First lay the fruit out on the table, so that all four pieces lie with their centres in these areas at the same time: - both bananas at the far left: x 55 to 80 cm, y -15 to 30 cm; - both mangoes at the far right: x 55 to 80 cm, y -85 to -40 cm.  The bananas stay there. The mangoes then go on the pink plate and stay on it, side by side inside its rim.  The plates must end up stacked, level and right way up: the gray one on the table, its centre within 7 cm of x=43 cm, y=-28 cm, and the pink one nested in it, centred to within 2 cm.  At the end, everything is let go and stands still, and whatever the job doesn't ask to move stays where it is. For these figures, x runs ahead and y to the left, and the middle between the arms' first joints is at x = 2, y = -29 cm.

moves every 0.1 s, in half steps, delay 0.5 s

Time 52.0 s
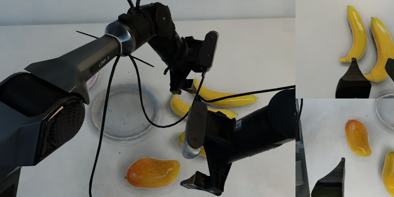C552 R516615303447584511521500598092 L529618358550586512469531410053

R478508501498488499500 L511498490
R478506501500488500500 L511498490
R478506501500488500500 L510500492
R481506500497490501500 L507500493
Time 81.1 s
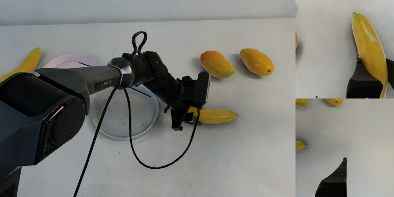C552 R602607336499593537600500501085 L530639345559581502475520405037

hold
R475506503 L495472504
R449510506501502503500 L488446511
R427514511500502507480 L475428529498492499490
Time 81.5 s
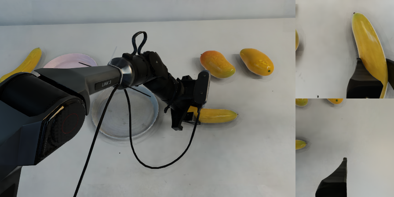C552 R601608335499593536600501501085 L530639345559581503475521405037

R424512516502502508480 L462420545501486498490
R426512517501502510489 L453424553501482498490
R427516515500502512469 L446438560501478498490
R425518514497504512470 L443448561499474497490
R421518517498504515473 L440464566499470497490
R418518517497504517487 L438474570499468497490
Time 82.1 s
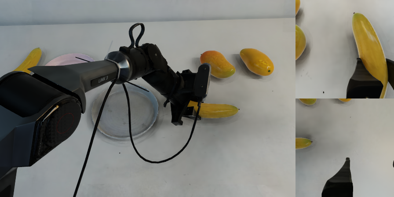C552 R593609335496594535600505500072 L529633347560580503477521405037

R416514521497504517494 L436480573501468498490
R415512522498504515500 L435484575502468497490
R416508525498504515500 L435490577502466497490
R416508525498504515500 L434494579502466497490
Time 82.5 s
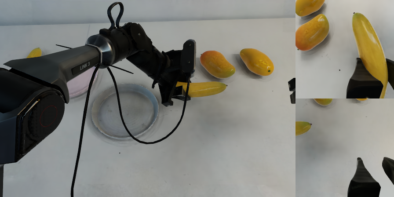C552 R581612337490594533599510499034 L522625356560579511489521403037

R417508524497504517500 L433496581502466497490
R415510522495504516500 L433494581502466497490
R415510522495504516500 L433494581504466498490
R412510523493504515500 L433494581504466498490
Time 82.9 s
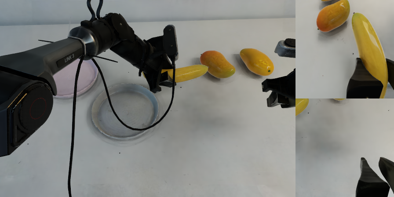C552 R568615337483594529598519497025 L512622366559578520506520402037

R414508521493504515500 L431492580504466498490
R412508520492502514500 L431492580504466498490
R412510516490502513500 L430492579504464498490
R412512513488502511500 L430494579504464498490
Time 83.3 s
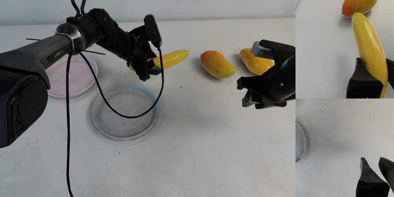C552 R555618339476594525596526495025 L502622378556577530524520405037

R413512511488502511500 L430494579504464498490
R415512511486502510500 L432500575504466498490
R416510509486502510500 L433506574506466499490
R416510509485502509500 L436522568506472499490
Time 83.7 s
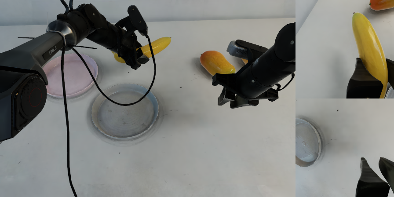C552 R541620342469593521594533492025 L492622389551576540541520411037

R420510507487502509500 L442530563506476499490
R430510506490500505500 L450532554506482499490
R440508505492500505500 L456526543504486500490
R458504502493500503500 L468512532504490500490
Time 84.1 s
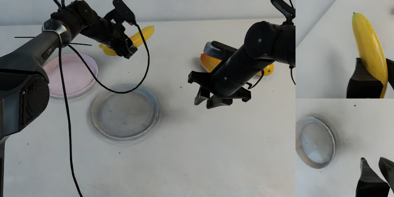C552 R528623343464592515592538488025 L483623401544575550557520420037

R466502502 L475508525504492500490
R468502501 L478508520504494500490
R469502504 L482510517
R473502502 L482510517
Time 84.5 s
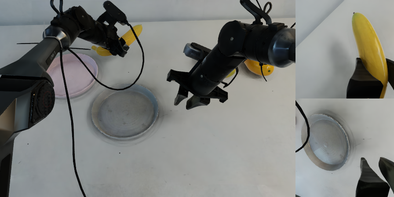C552 R517625345461592509590540485025 L475630409539574555565520427037

R476502501 L482506517
R477502502 L482504517
R482502503 L483498515
R483502504 L485496517
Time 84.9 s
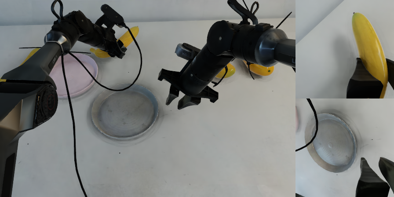C552 R512626346460591507590541483025 L473634411537574556567520429037

R485502502 L486494515
R487500501 L489492514504498500530
R492500502 L488494511503498499530
R493500503 L489494510503498499525
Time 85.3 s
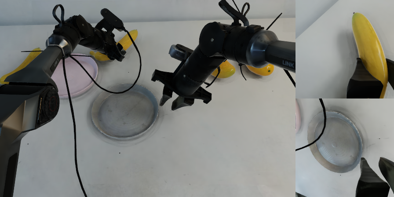C552 R508626345459591507589541483025 L472637412537574556568520429037

R494500501 L489494507502498501506
R496500502 L490494505
R496500502 L491494504
L489496503
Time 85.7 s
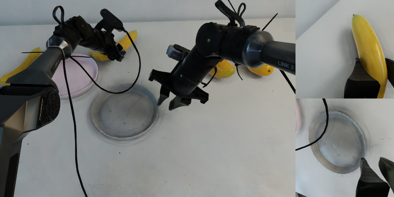C552 R507626346459591506589542482025 L472638413537574557568521429050

L492496502
L494498501
L497498501
hold
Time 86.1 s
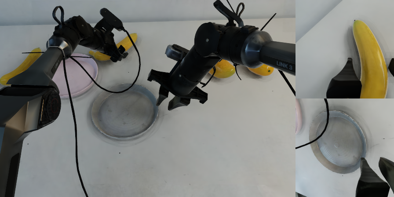C552 R506626346459591506589541483025 L471637414537573557568521430066

hold
hold
hold
hold
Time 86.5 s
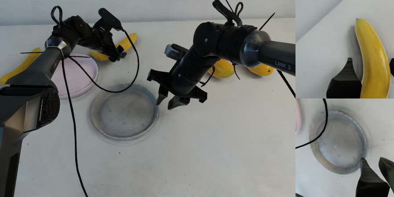C552 R506626346460591507590541483025 L470637414536573558568521430066

L492474486
L485450472
L479446458494500506500
L476452455492500509500
L473476438481498519500
L468498423471496527500
L469510414470494533480
L473512410469494535480
